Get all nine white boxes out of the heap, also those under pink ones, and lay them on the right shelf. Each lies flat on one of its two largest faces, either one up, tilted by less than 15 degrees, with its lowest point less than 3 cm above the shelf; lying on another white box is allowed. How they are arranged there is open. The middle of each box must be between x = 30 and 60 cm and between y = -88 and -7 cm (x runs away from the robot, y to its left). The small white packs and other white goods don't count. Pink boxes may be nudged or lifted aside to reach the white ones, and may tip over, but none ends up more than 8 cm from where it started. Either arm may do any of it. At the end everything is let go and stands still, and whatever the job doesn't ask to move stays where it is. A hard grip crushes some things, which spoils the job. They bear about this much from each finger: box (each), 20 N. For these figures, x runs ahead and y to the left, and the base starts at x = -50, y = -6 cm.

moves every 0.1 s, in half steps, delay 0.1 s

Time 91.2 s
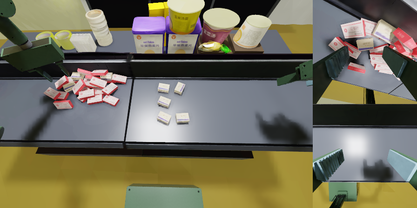C562 R612585312500593537600500498086e648585254 L390609340500600500591500540067e375569266 E514541

L500520500500502502500
L500518502
L500514502
L500512500
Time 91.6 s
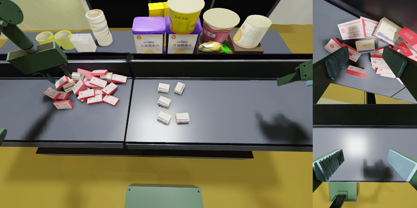C562 R612585312500593537600500498086e648585254 L390613340499600499592501540067e375571265 E514541

L500512500
L500512500
L500510500
L500510500
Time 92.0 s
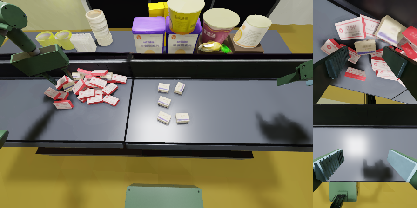C562 R612585312500593537600500498086e648585254 L390616340499600499592501540067e375573265 E514541

L500510500e508514500
L500508502e508514500
L500508500
L500508500
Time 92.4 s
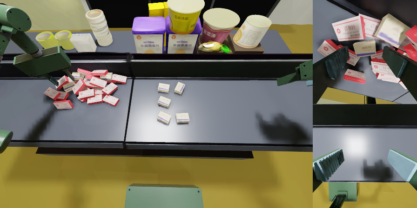C562 R612585312500593537600500498086e648585254 L390618340499600499592501539067e376575265 E514541

L500510500
L500508500
L500508502
L500510502
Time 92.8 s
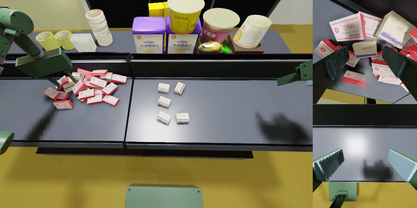C562 R612585312500593537600500498086e648585254 L390620340499600499592502539067e376576265 E514541

L500510500
L500506500
hold
hold
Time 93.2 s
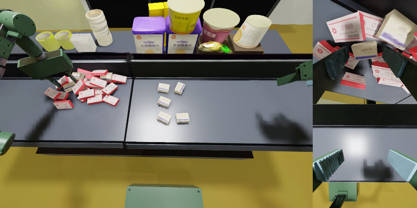C562 R612585312500593537600500498086e648585254 L390621341499600499592501539067e376577264 E514541

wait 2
L498502500
L498506500
L498508500
L498508500
L500508500
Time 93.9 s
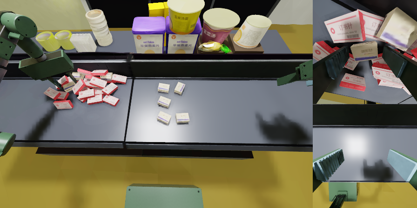C562 R612585312500593537600500498086e648585254 L390623341499600499592501539067e376577264 E514541

L500508500
L500510500
L500510498e503516495
L500510498e505516495
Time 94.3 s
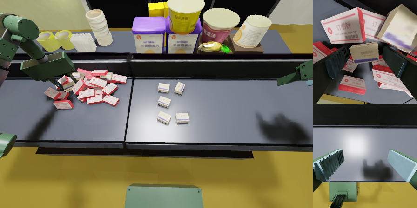C562 R612585312500593537600500498086e648585254 L390624341499600499592501539067e376578264 E514541

L500510500
L500508500
L500508500
L500506500
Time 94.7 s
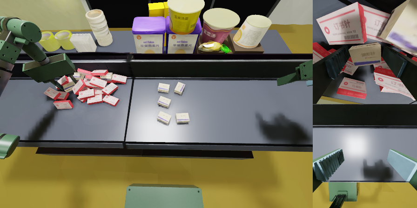C562 R612585312500593537600500498086e648585254 L389626340499600499592502539067e377580263 E514541

hold
hold
hold
L500500500502500499495
L500500500502500499495
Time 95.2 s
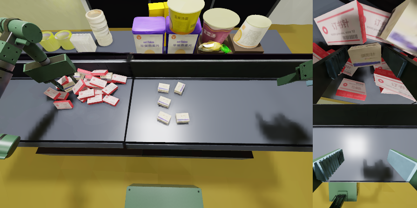C562 R612585312500593537600500498086e648585254 L390627340499600499592501539066e377580263 E514541

L500500500500500500491
L500498500500500500491
L500498500500500500491
L500498500500500500491
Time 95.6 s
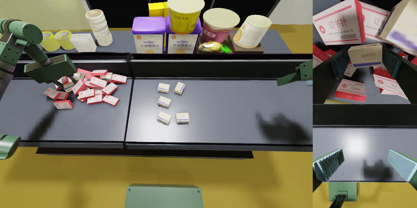C562 R612585312500593537600500498086e648585254 L390628340499600500592501539056e377581263 E514541

L500500500500500500495
L500500500500500500495
L500498500500500500495
L500496500500500500505
